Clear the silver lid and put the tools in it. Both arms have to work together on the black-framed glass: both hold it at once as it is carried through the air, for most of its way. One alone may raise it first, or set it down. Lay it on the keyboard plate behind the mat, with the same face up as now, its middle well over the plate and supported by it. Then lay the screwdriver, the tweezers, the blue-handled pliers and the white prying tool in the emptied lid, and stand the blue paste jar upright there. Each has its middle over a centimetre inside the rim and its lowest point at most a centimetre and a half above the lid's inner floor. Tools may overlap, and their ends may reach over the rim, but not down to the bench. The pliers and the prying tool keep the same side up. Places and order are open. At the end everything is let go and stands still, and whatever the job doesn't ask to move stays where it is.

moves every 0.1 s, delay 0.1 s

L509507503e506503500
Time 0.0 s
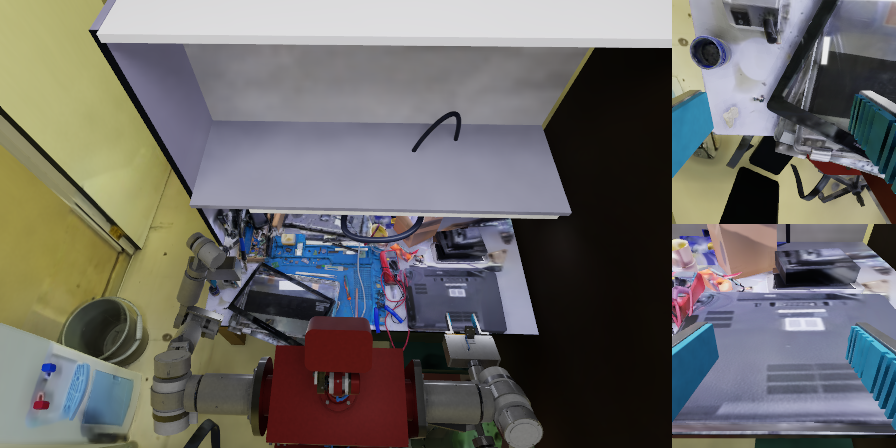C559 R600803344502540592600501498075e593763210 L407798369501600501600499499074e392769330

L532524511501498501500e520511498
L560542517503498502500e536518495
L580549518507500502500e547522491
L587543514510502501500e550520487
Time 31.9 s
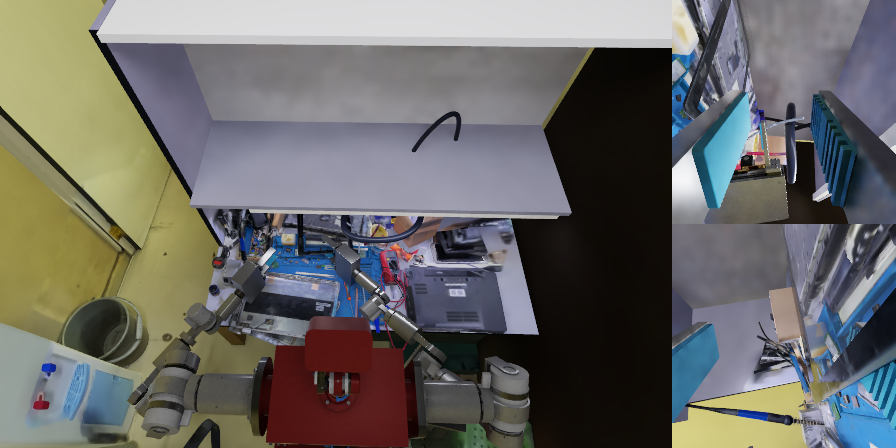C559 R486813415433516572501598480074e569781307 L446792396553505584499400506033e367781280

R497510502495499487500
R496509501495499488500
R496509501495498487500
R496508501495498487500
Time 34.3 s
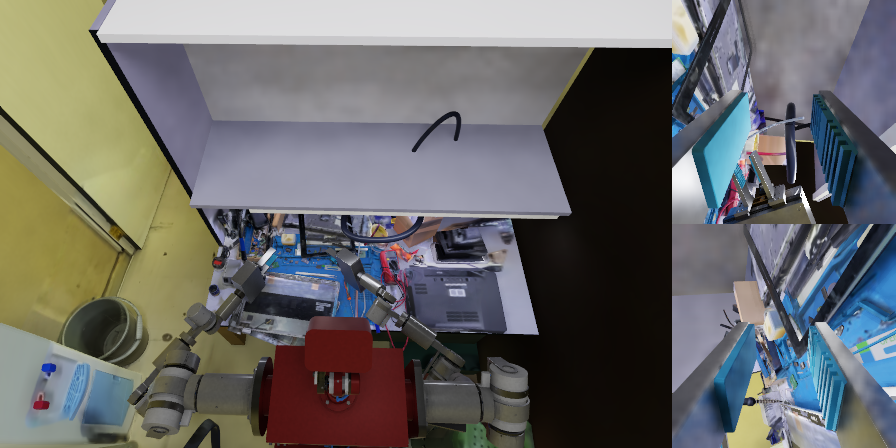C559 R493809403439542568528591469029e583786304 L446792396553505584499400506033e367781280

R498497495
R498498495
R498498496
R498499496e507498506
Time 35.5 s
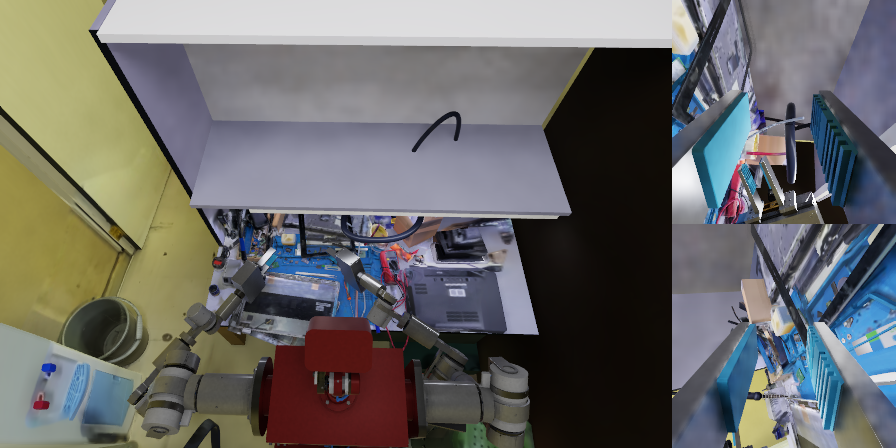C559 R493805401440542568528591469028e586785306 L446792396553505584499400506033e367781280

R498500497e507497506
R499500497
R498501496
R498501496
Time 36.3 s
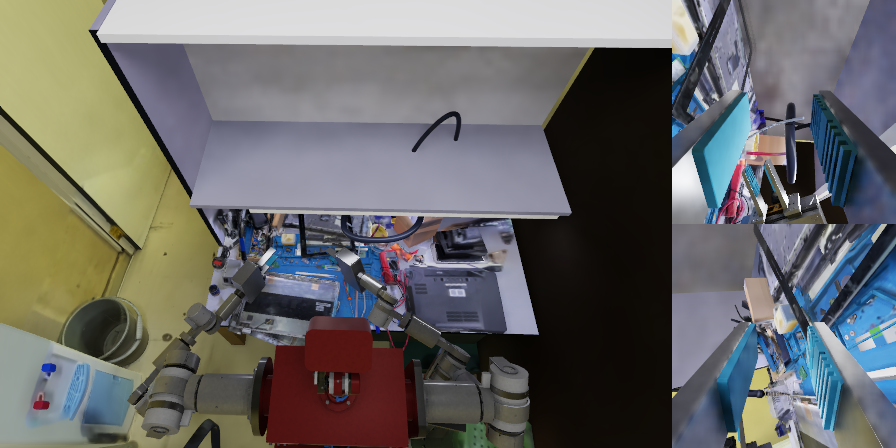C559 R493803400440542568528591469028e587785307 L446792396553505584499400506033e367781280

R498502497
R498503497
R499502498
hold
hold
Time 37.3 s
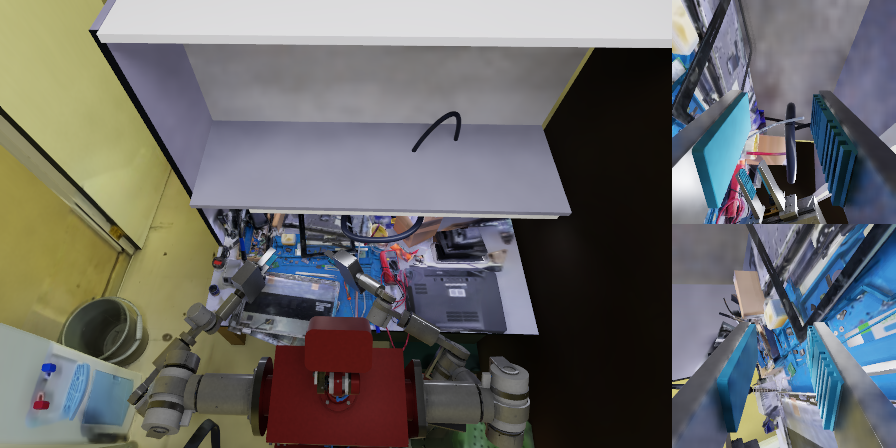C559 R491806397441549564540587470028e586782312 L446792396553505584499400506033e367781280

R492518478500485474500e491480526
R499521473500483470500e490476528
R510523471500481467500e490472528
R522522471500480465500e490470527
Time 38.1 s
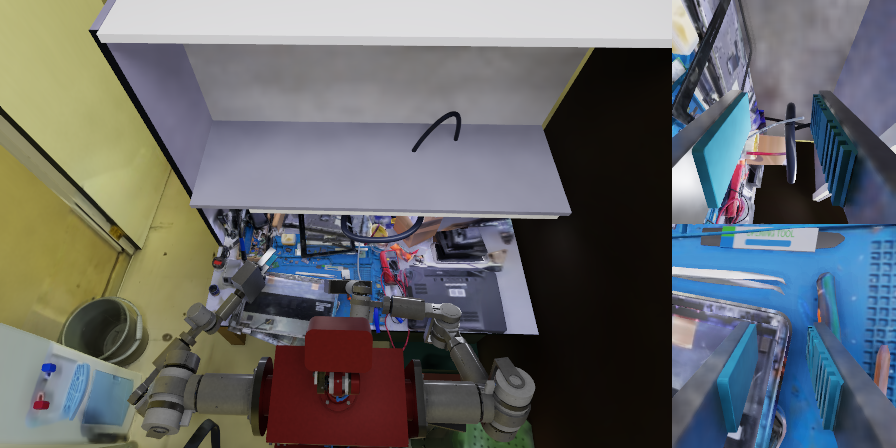C559 R504822377482590539598516509028e579762331 L446792396553505584499400506033e367781280

R520501494500494487500e497489506
R507499498500498496500e500497502
hold
hold
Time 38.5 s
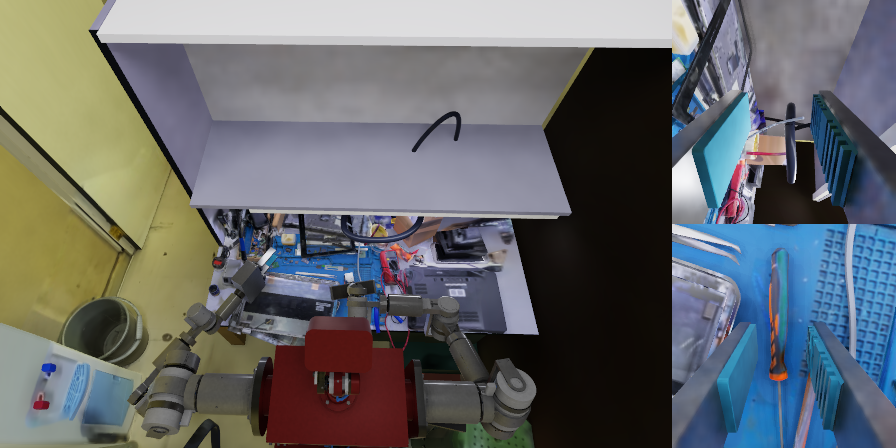C559 R510822374494593537599500517028e577758333 L446792396553505584499400506033e367781280

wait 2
R500506500
R499512500
R499514500
R499514500e496514489
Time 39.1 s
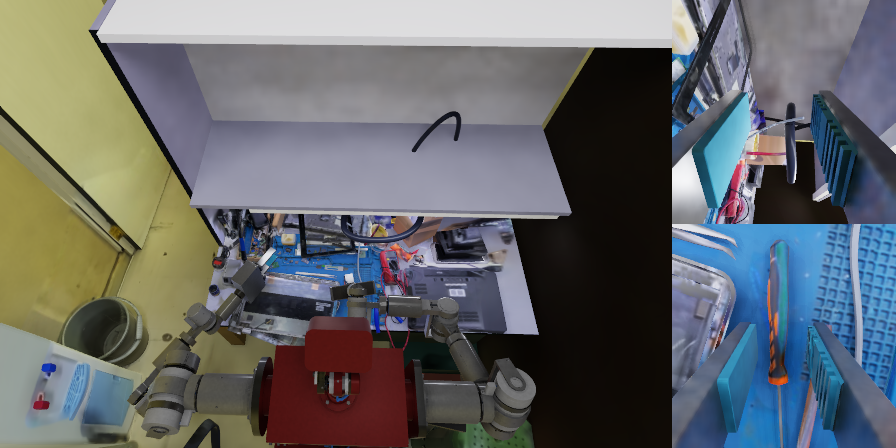C559 R510825374494593537599500517028e577759332 L446792396553505584499400506033e367781280

R499512499e496515489
R499507498500501500472
R500501500500501500472
R500500500500500500488
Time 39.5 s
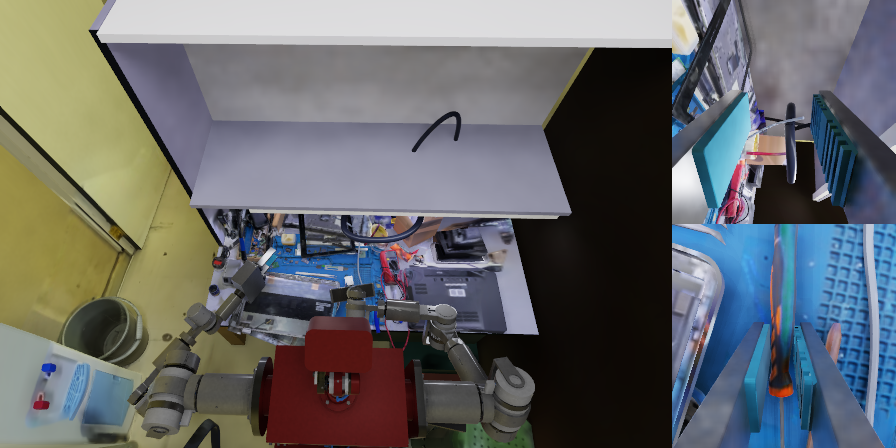C559 R510829374494593537599500516013e576763330 L446792396553505584499400506033e367781280

R500500500500500500488
R500500500500500500488
R499483500499500508490
R499466500497500516490
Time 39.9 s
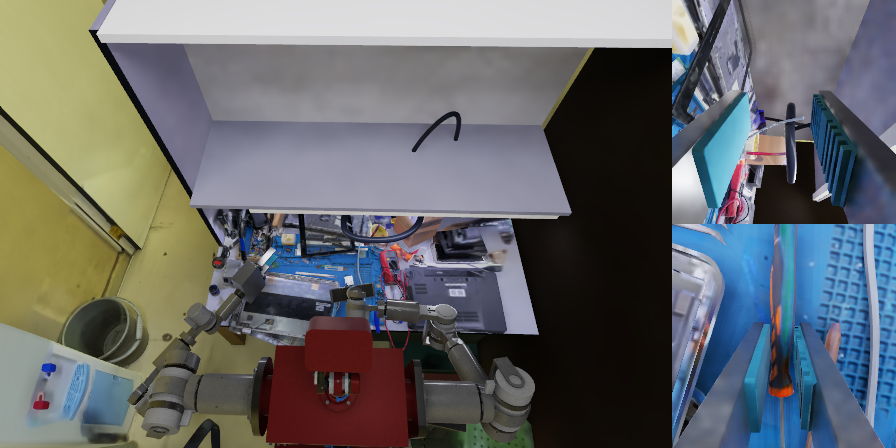C559 R510828373492593537599502517013e578763330 L446792396553505584499400506033e367781280

R489462495497500517490
R477462488497500517490
R484478491498500510490e501508495
R498496498e498507495
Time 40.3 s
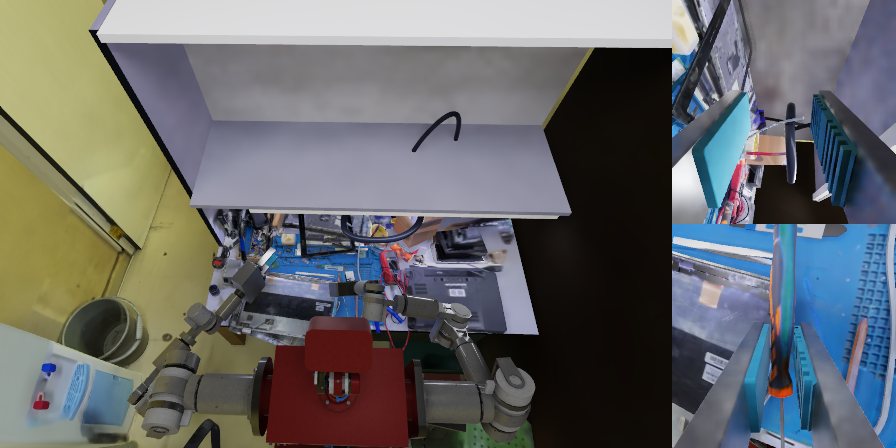C559 R504813371470589533595526516013e586764331 L446792396553505584499400506033e367781280

R500501499
hold
hold
R496504498500502500490e496502498
R487514492500508500490e485507492
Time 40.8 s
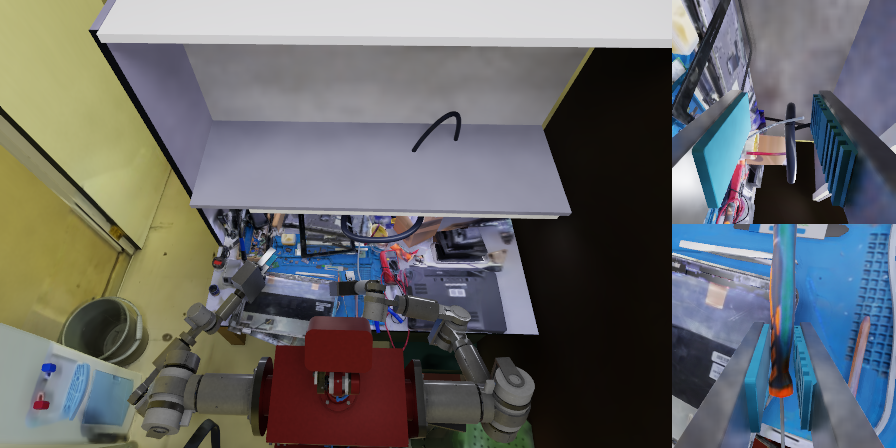C559 R503813370469589533595527515013e584766329 L446792396553505584499400506033e367781280

R477522485500513501490e473511485
R471522480501514502490e469512481
R472516481502512503490e471509482
R480509486501507502490e481506487
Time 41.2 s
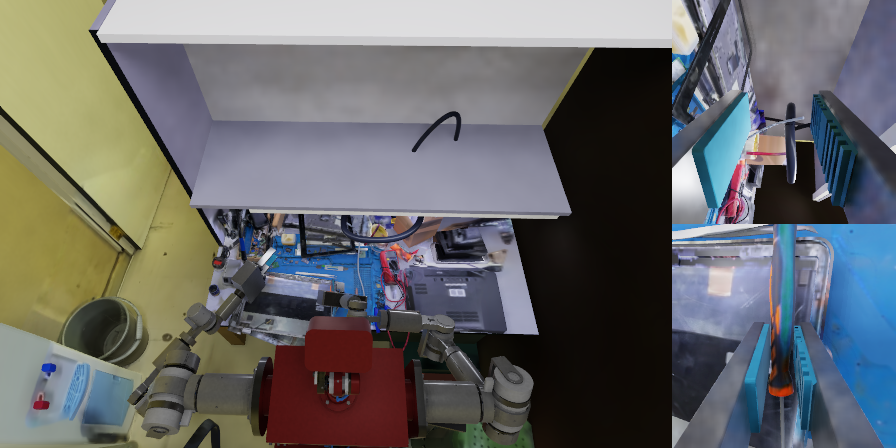C559 R493821364474588540596529497013e575769324 L446792396553505584499400506033e367781280

R492503495e492502495
hold
hold
hold
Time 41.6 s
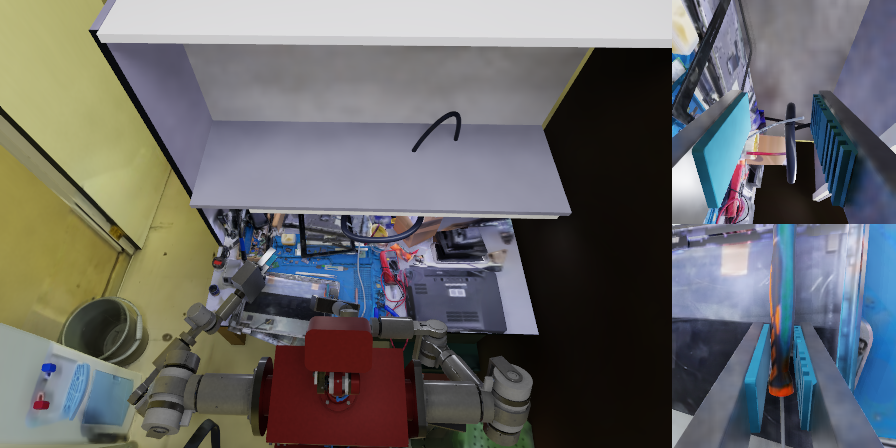C559 R490822362475588541595531493013e570770321 L446792396553505584499400506033e367781280

hold
R500500500500500500514
R500500500500500500510
hold
hold
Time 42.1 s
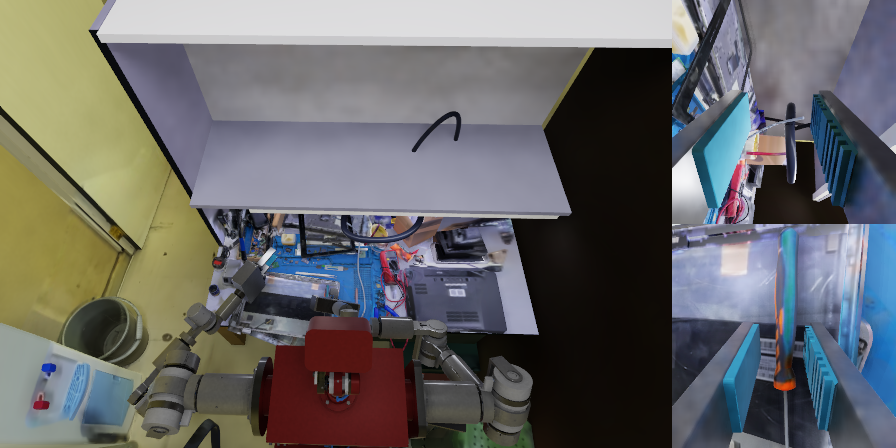C559 R490822362475588541595531493024e570770321 L446792396553505584499400506033e367781280

hold
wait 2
R500486500
R500472499
R513464498501500500507
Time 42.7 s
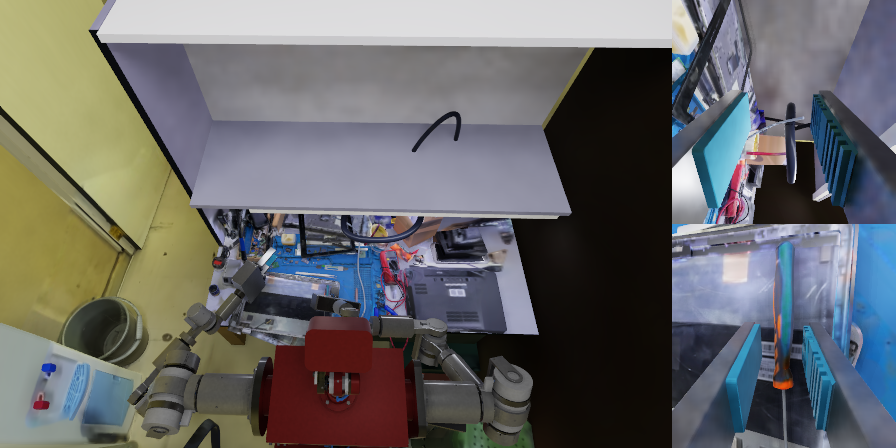C559 R490817362475588541595530493023e571769323 L446792396553505584499400506033e367781280

R528462496500500500507
R519479499e513494510
R504495500e504495506
hold
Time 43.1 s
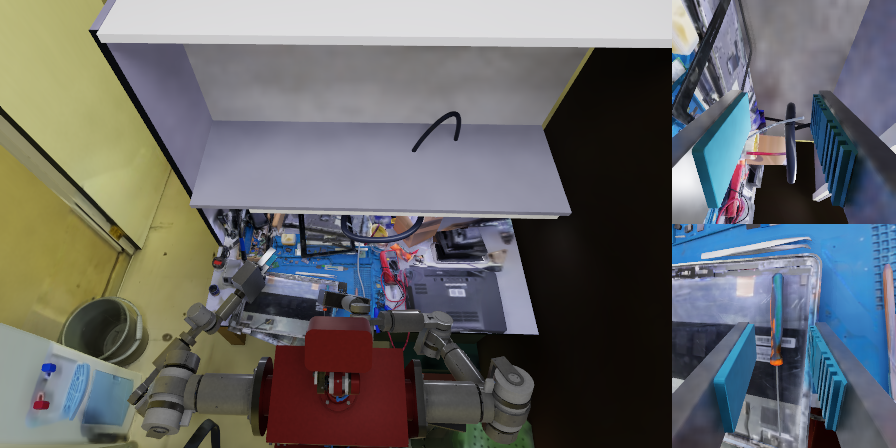C559 R497807361475588541595530493030e574766326 L446792396553505584499400506033e367781280

hold
hold
R511506500501499498500e508502501
R539519498501497491500e525506502
R569532493500494484500e542508502
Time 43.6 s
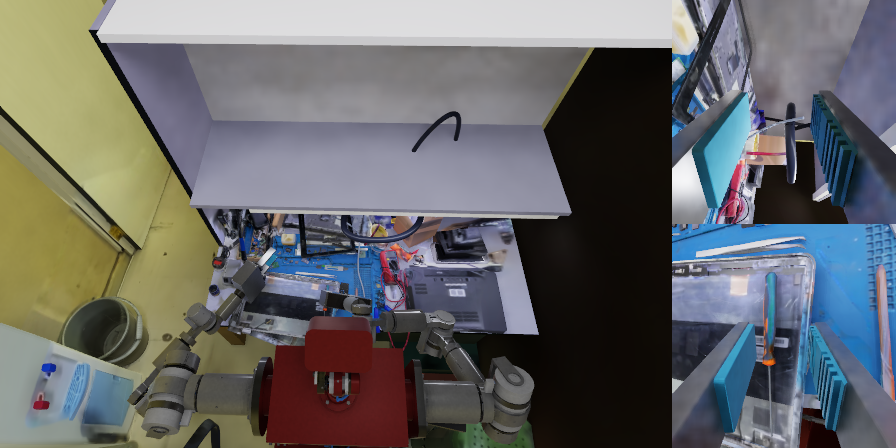C559 R504810360479589542597525495030e580767327 L446792396553505584499400506033e367781280

R585536487499493481500e552508500
R580531483498494482500e548505497
R554520486498496488500e532502497
R521508494499498495500e512501498
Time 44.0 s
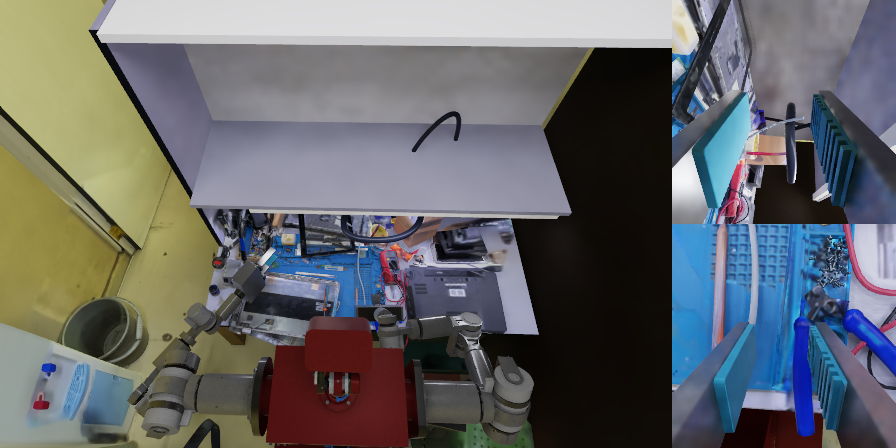C559 R533822354496592538600502503030e596769326 L446792396553505584499400506033e367781280

R504501499
hold
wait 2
L503500501501501502500e499499503
L510499505505504505500e502501509
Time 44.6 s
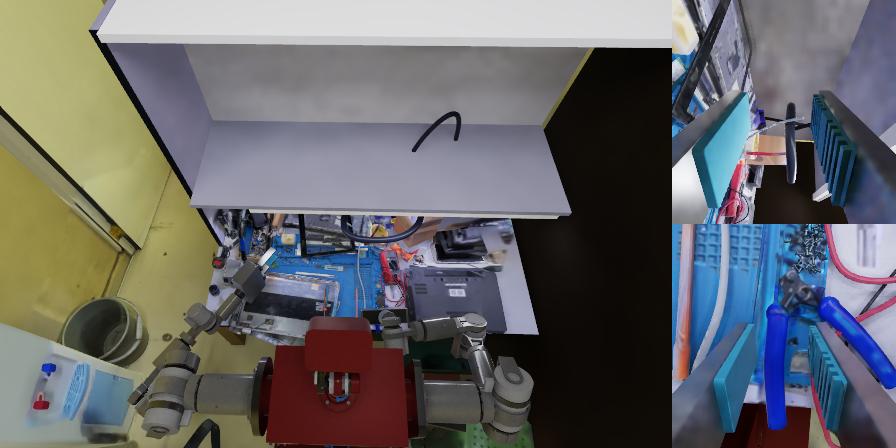C559 R536823353498593538600500505030e598770326 L446792396554505584499400506033e367781281

L521498509510508509500e508504517
L532498511515511513500e513506525
L542498512519514517500e517505533
L553500509522518520500e519502541
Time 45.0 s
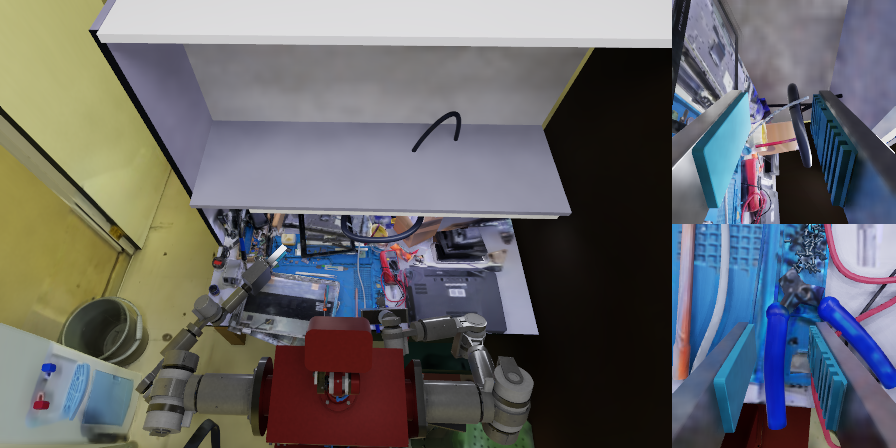C559 R536823353498593538600500505030e598770326 L457791399564500576515402487033e371782290

L560504504525522524500e522499546
L564509498526525526500e525494550
L563516492527528528500e526488553
L556523487527530529500e527481553
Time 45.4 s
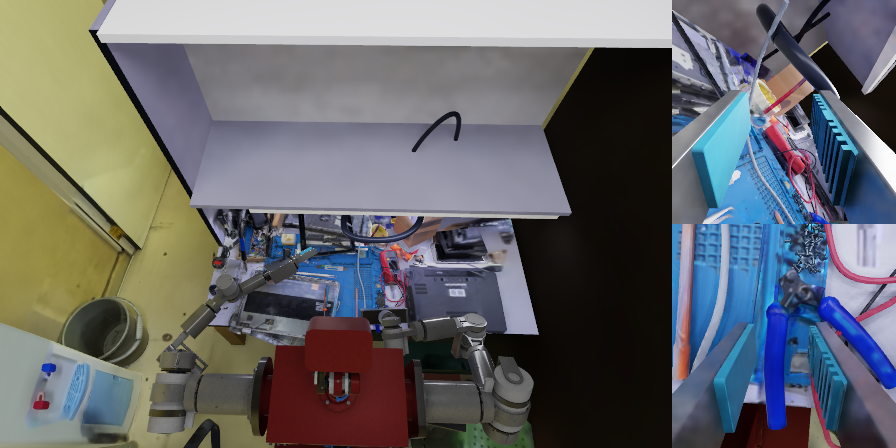C559 R536823353498593538600500505030e598770326 L483796399587503549535426442033e381781309

L545527484527531529500e527475551
L530530483525531529500e527471547
L514531486522530529500e526468542
L499529490519527527500e524467536
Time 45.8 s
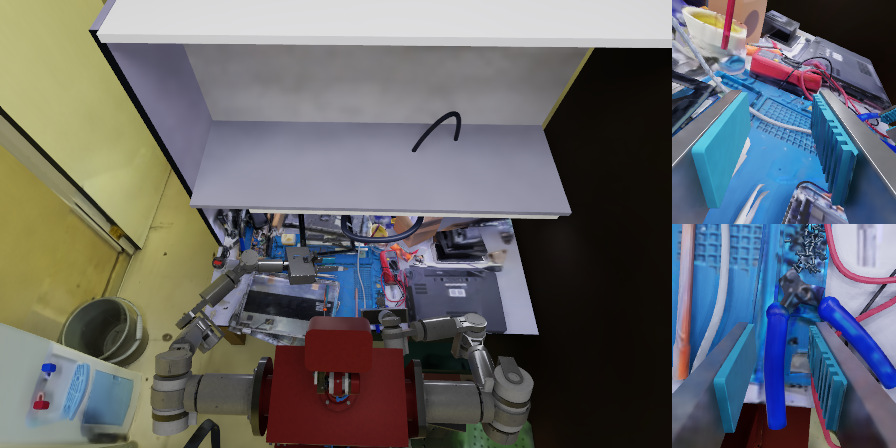C559 R536823353498593538600500505030e598770326 L500809391594532511521472406033e393770330

L489524494516524524500e520468529
L483518499512519520500e518473522
L484511501508514515500e513479515
L489505501505508509500e508487509
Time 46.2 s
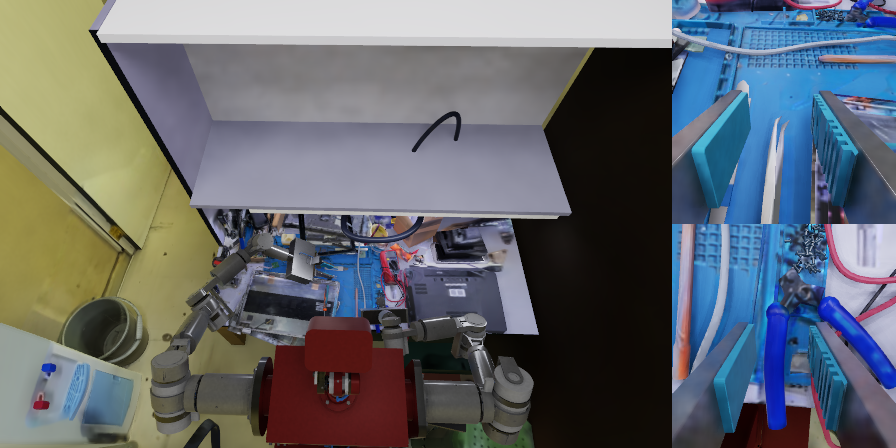C559 R536823353498593538600500505030e598770326 L495819389579561493493497400033e402758341

L496501501502503503500e502496503
hold
hold
hold
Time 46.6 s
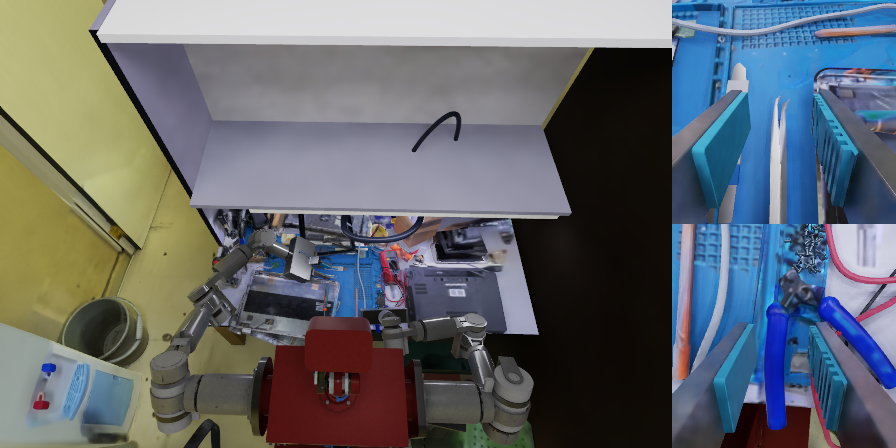C559 R536823353498593538600500505030e598770326 L493821389575565491489499401033e404756343

hold
L500504502e504500501
L499512504500501500500e514498502
L500517501500503500500e522497503
L503513498e518497503
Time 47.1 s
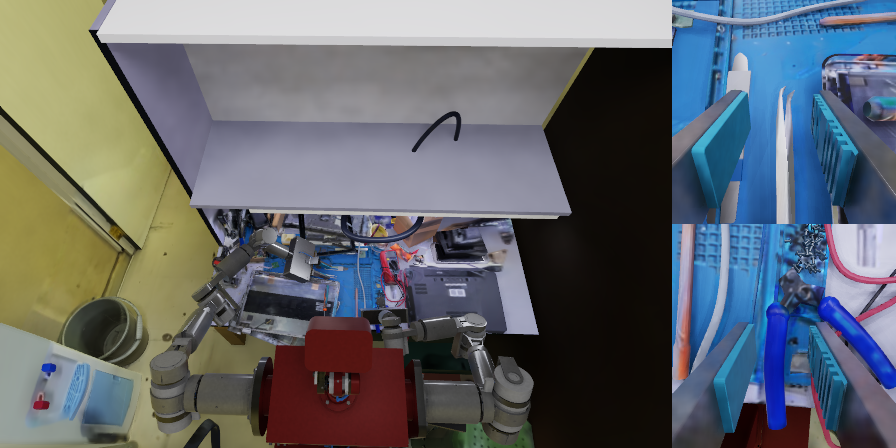C559 R536823353498593538600500505030e598770326 L492824390575565490487500401033e407755343

L503504498e507498501
hold
hold
hold
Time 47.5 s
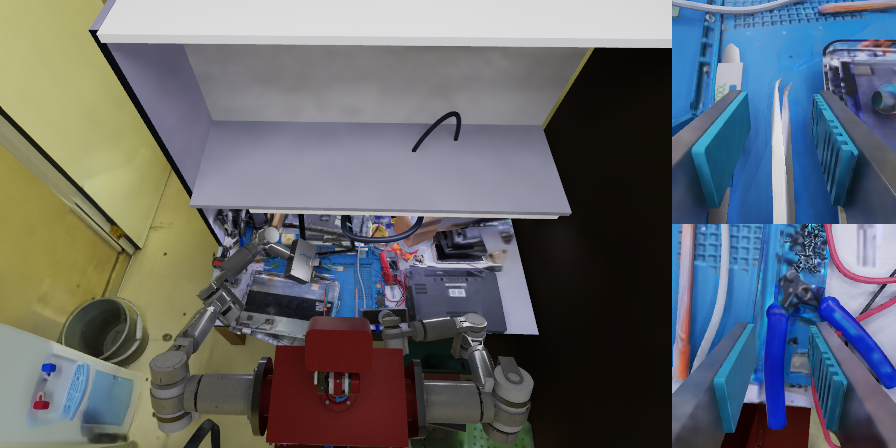C559 R536823353498593538600500505030e598770326 L493826390575565489485500401033e411755344

hold
L500500500500500500485
L500500500500500500485
L500501500500500500495
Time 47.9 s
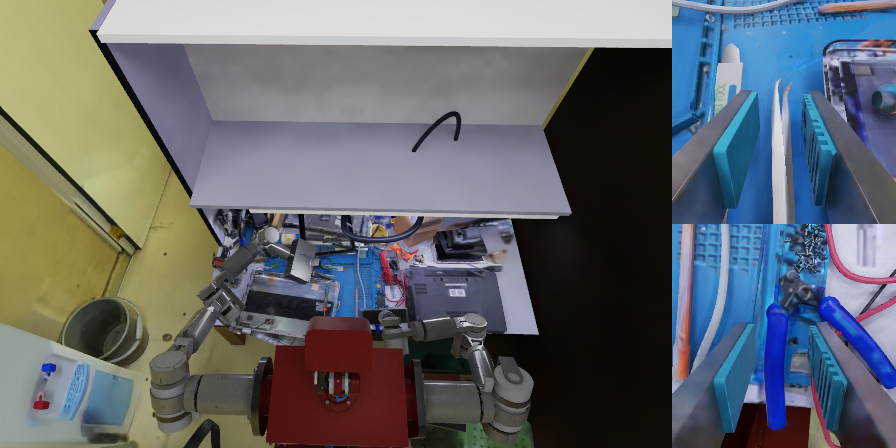C559 R536823353498593538600500505030e598770326 L493826390575565489485500401020e411755344

hold
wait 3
L500502500
L500503500
L500502501
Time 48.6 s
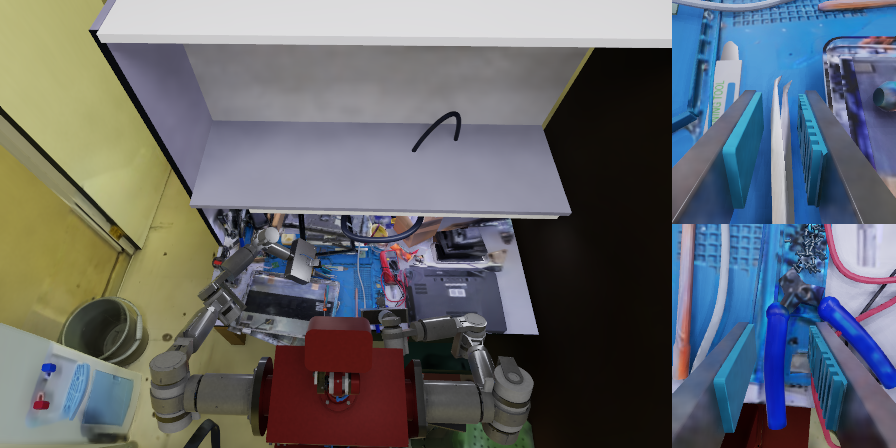C559 R536823353498593538600500505030e598770326 L493827390575565489485500401018e411754344

Le507496502
L500501500
L500502500
L500503500e508498501
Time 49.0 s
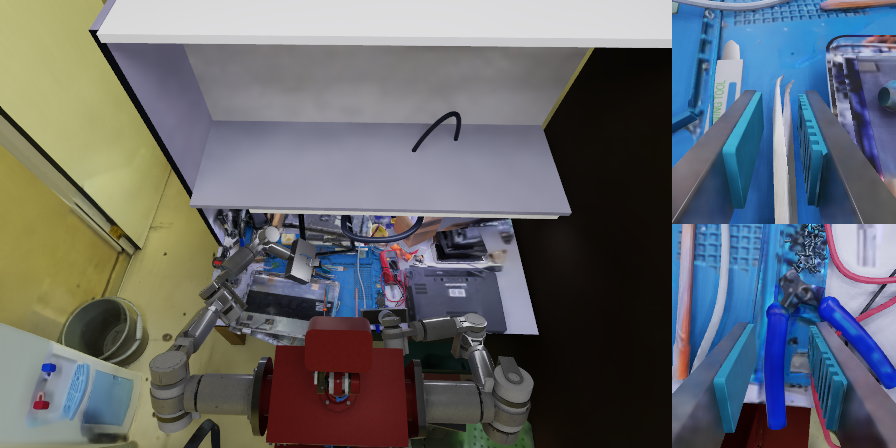C559 R536823353498593538600500505030e598770326 L493828390575565489485500401018e412754344

L500502500
L500502500e508498501
L500502500e509498501
L500502500e510498501
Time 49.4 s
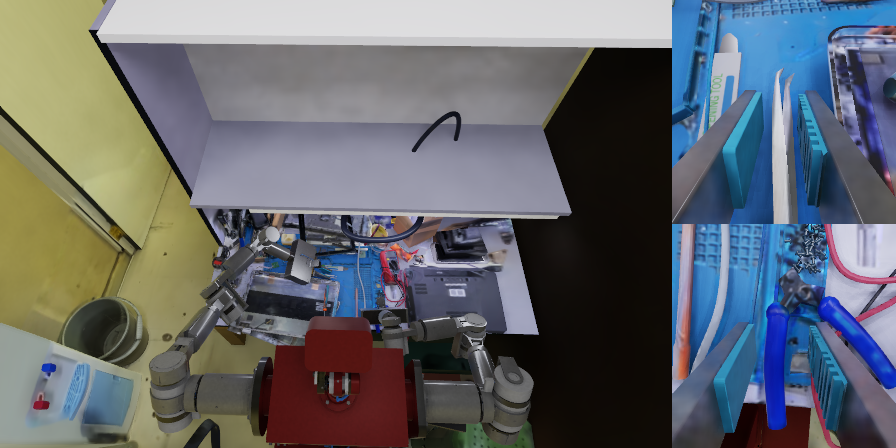C559 R536823353498593538600500505030e598770326 L493829390575565489486500401018e413753344

L500500500
L500500500
hold
hold
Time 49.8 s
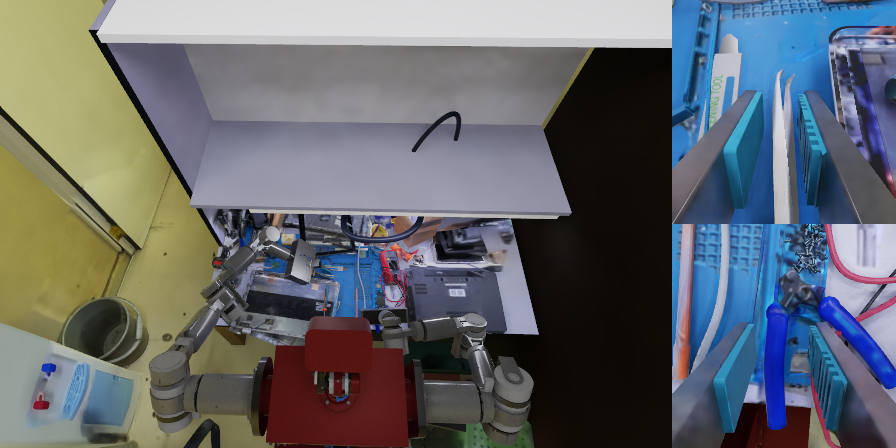C559 R536823353498593538600500505030e598770326 L493829390575565489485500401018e413753345

hold
L500501500
L500501500500500500482
L500501500500500500482
L500500500500500500488
L500500500500500500488
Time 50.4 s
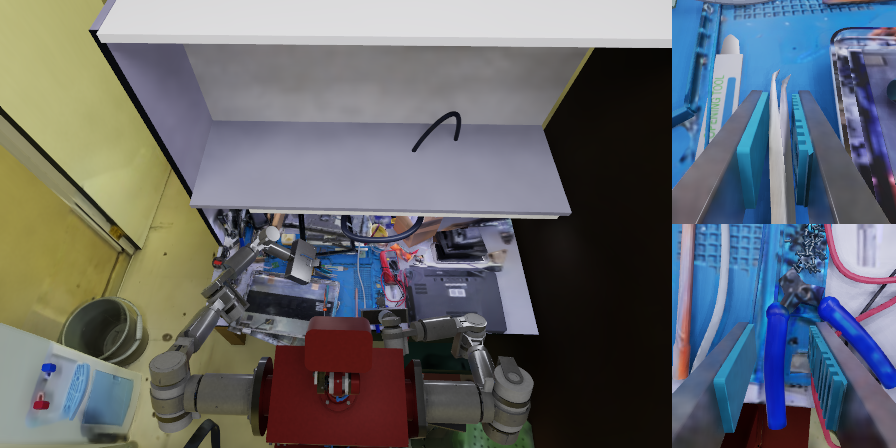C559 R536823353498593538600500505030e598770326 L493829390575565489486500401012e413753345

L500501500500500500488
L500483500
L499466500
L490463490
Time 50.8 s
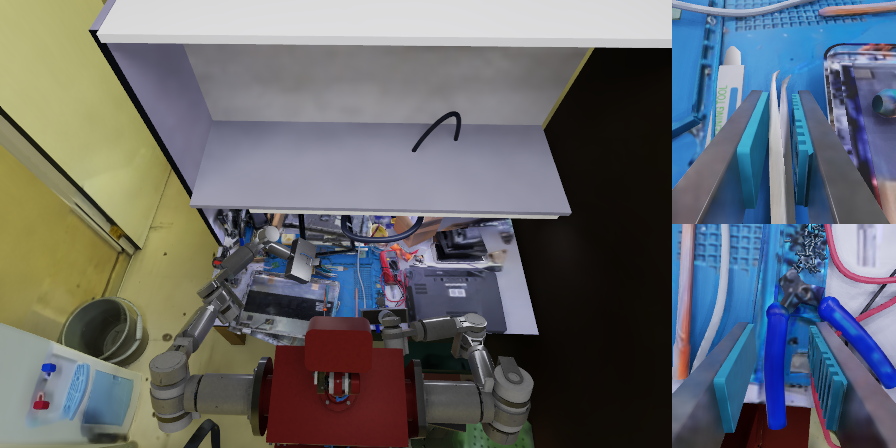C559 R536823353498593538600500505030e598770326 L493824390575565489486500401012e409753344

L479463481
L484481488e471504491
L495498499e496508495
hold
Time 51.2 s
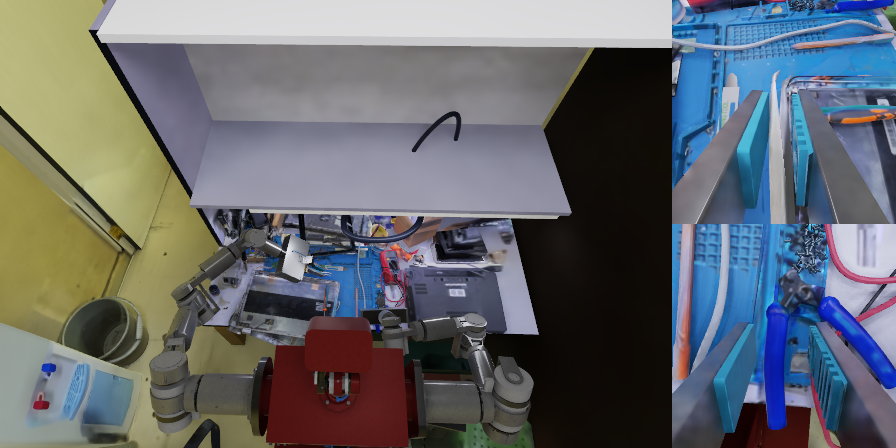C559 R536823353498593538600500505030e598770326 L488812385575565489485500401012e393752343

hold
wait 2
L495501498499499499490e494504496
L481504494498496498490e481515485
L463507491498492498490e467525471
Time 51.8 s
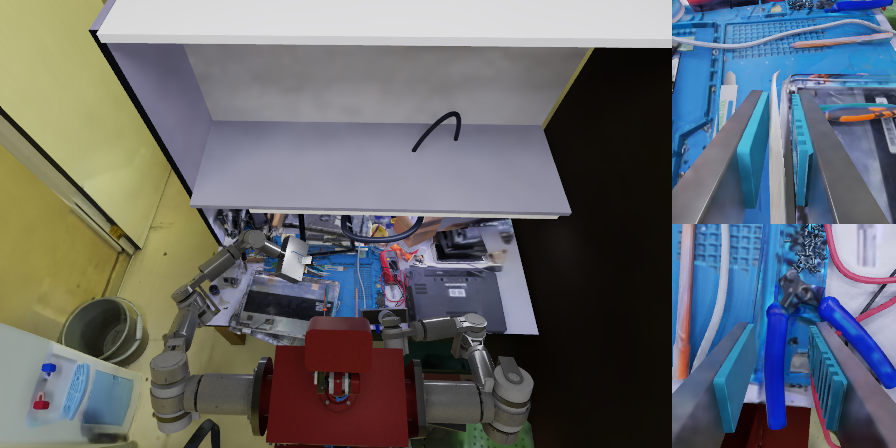C559 R536823353498593538600500505030e598770326 L486813385576564489487499401012e391755340

L449509489499490499490e459527461
L443509489500490501490e459522458
L448507490501492503490e467514463
L465505493501495503490e479507475
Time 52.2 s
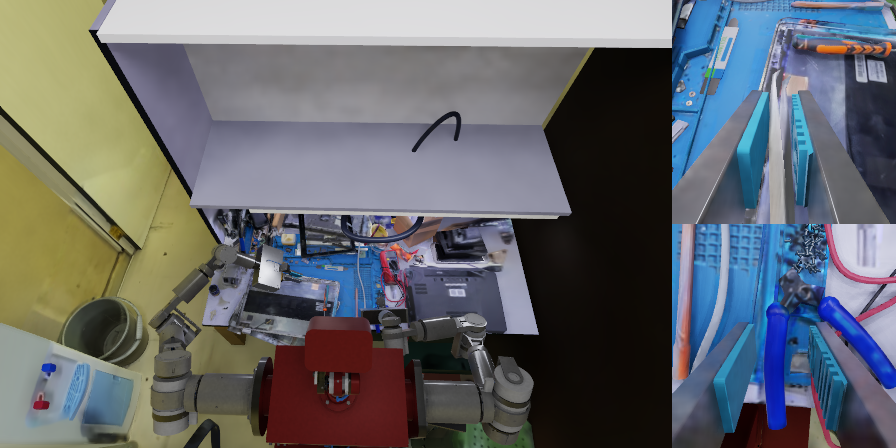C559 R536823353498593538600500505030e598770326 L465815381577564499501499400012e376764327

L487502497e492503490
L498501500
hold
hold
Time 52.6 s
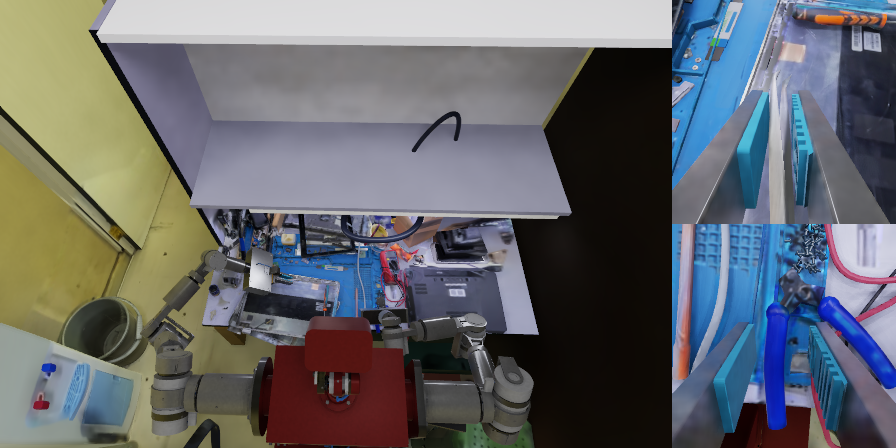C559 R536823353498593538600500505030e598770326 L459816380576565502504499400012e372766321

hold
L500506500
L500512499
L500514499
L500513500
L500509500
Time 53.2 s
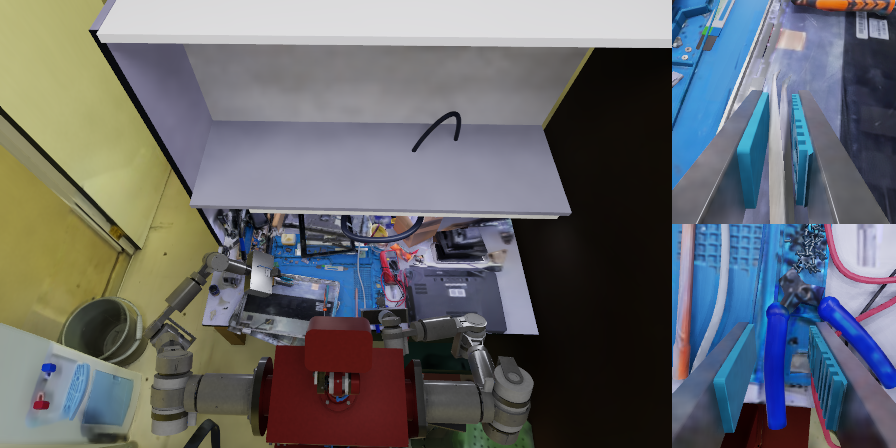C559 R536823353498593538600500505030e598770326 L459821379576565502503499400012e373767321

L500504500501499500514
L500501500501499500510
hold
hold
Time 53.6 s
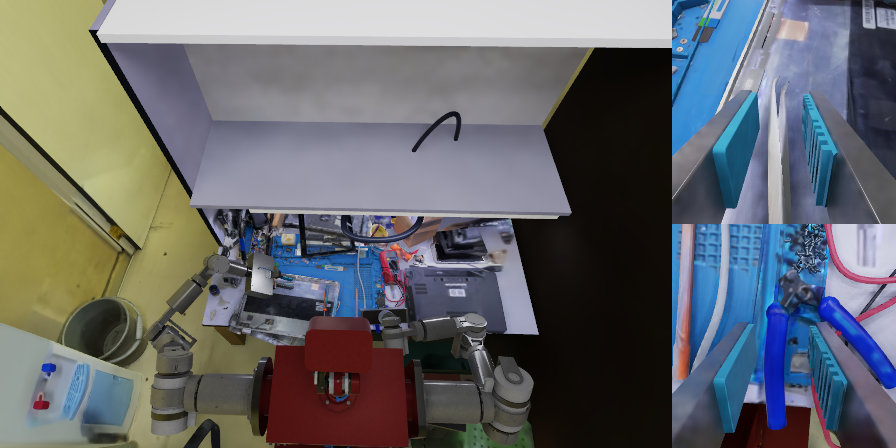C559 R536823353498593538600500505030e598770326 L459823379576565503504500400023e373768320

hold
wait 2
L500486500
L500472500
L512465507500501500515
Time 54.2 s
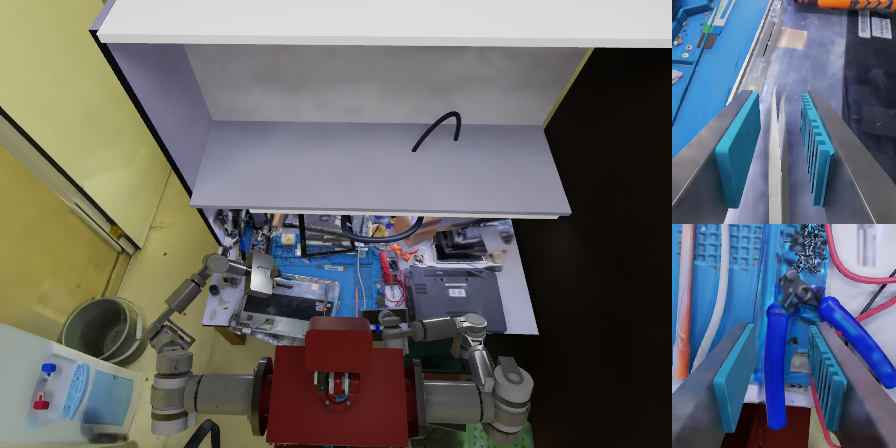C559 R536823353498593538600500505030e598770326 L459819379576565503505500400022e372767321

L525462512500501500515
L517477508
L503495502
hold
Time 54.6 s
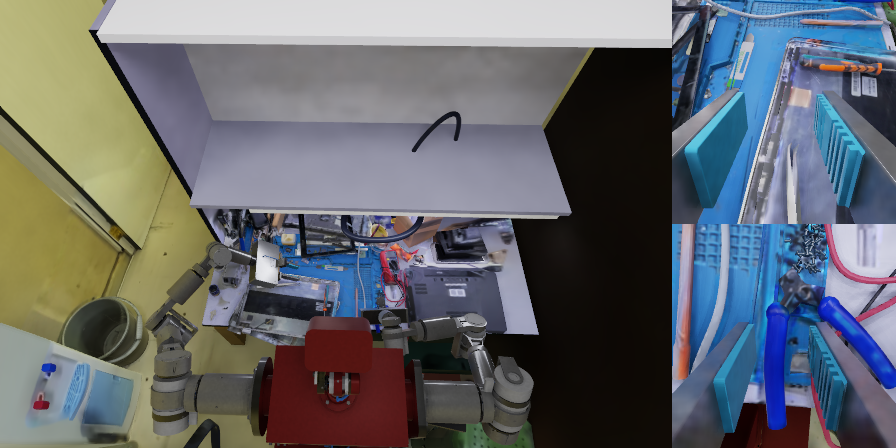C559 R536823353498593538600500505030e598770326 L465807383576565503504500400036e374763326

hold
hold
L503502503500499500500e503502501
L511507514500498499500e513505505
L522514524501497498500e527508511
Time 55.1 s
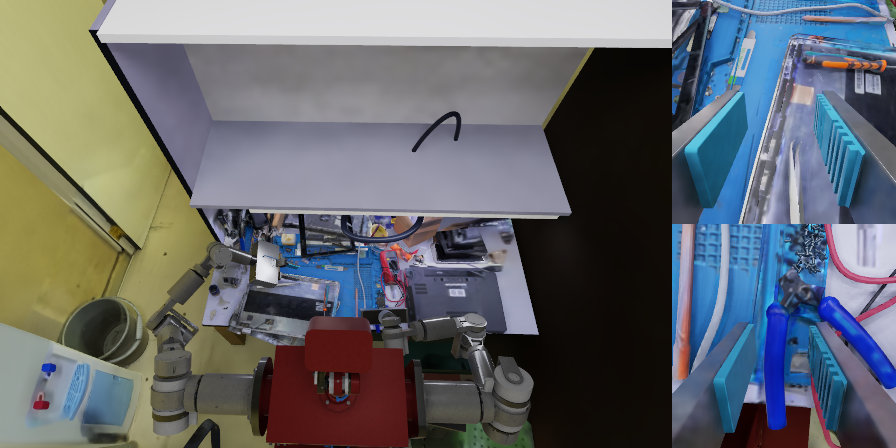C559 R536823353498593538600500505030e598770326 L466808384576565504505500400036e376764327

L533519529501496498500e537510514
L541524527500496499500e545508516
L546524522e549505515
L547524514500499500500e550502513
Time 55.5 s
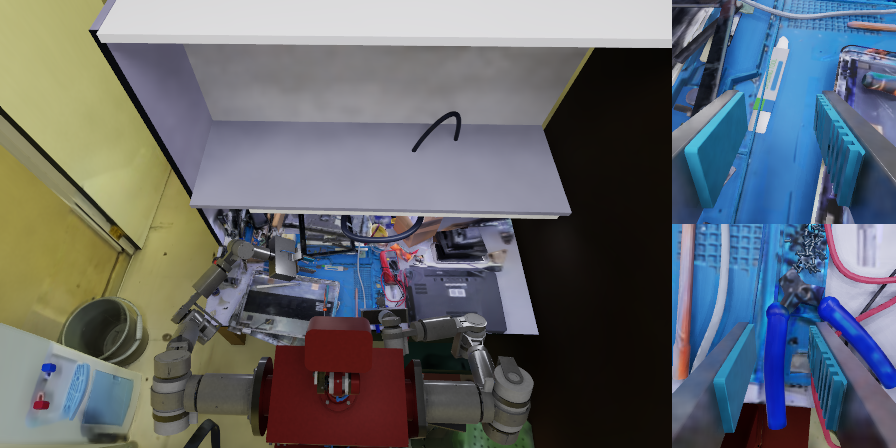C559 R536823353498593538600500505030e598770326 L481818395577564508511500401036e392767332

L544520506499500501500e544499510
L535516501e536497507
L522508500500501501500e522498504
L508502500e508498502
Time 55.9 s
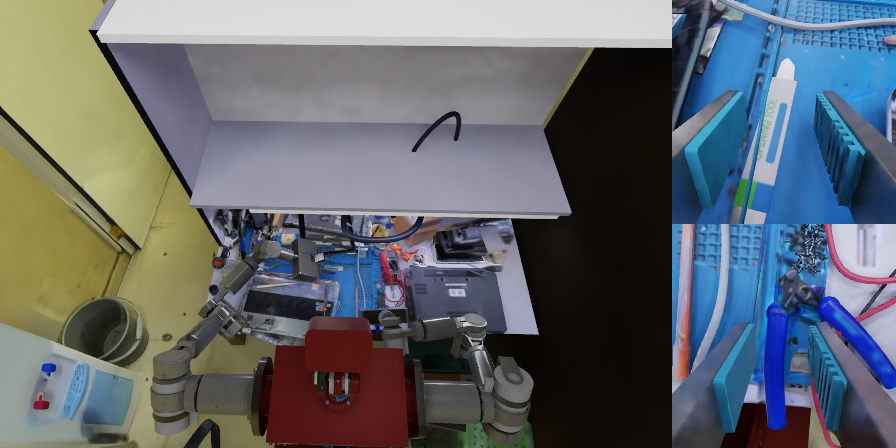C559 R536823353498593538600500505030e598770326 L498826397576565507510499401036e409767335

hold
hold
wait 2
L500501500
L500502501
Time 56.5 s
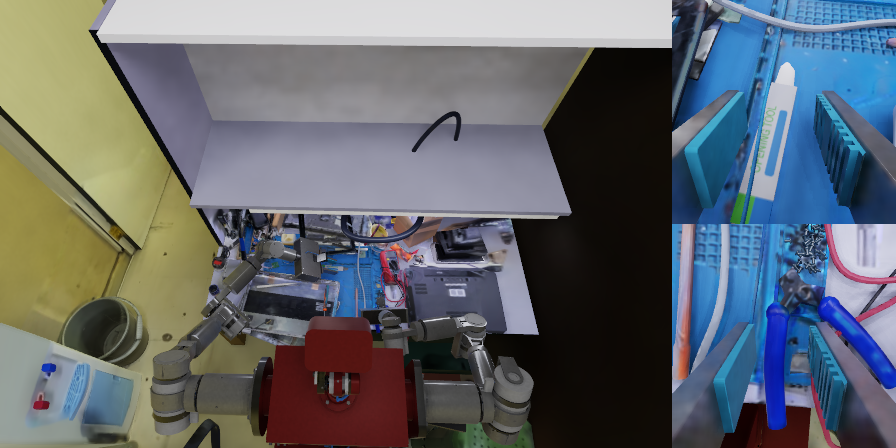C559 R536823353498593538600500505030e598770326 L499826397576565507510499401036e411767336

L500502502500501500500
L500502501
L501501501500501500500
L500502501
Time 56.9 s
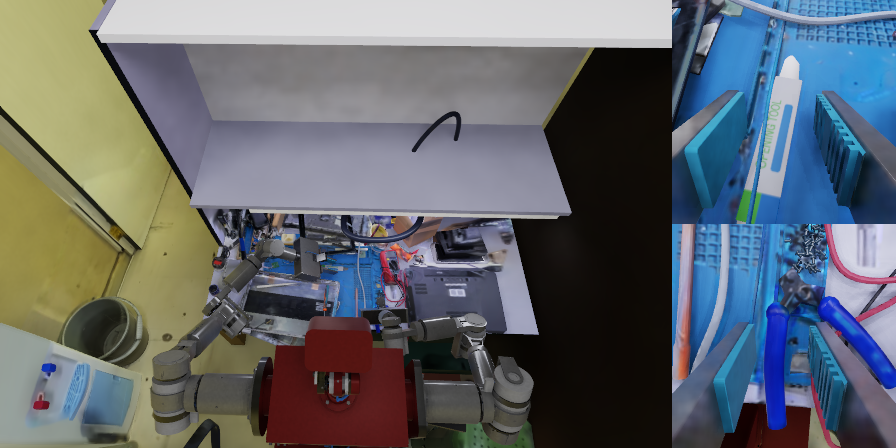C559 R536823353498593538600500505030e598770326 L498828398575566507509500400036e412766337

L500501501500501499500
L500502501
L501501502500501500500
hold
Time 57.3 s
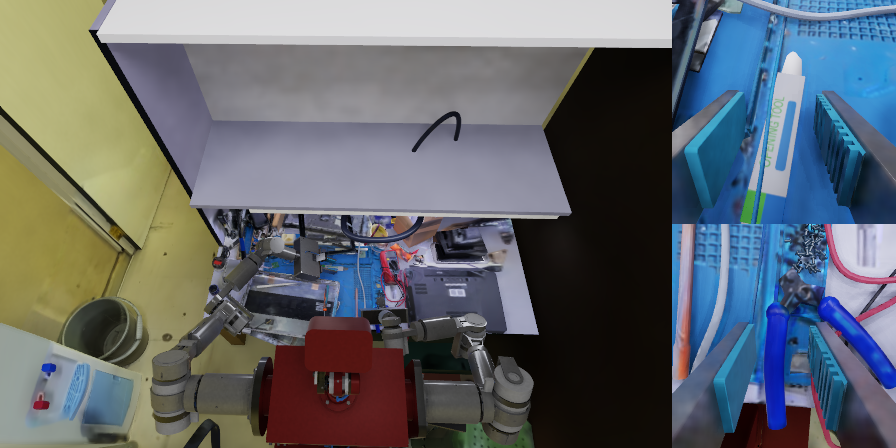C559 R536823353498593538600500505030e598770326 L498828399576565506507500400036e414764338

L500501500
L500503499
L501502500
L500502500
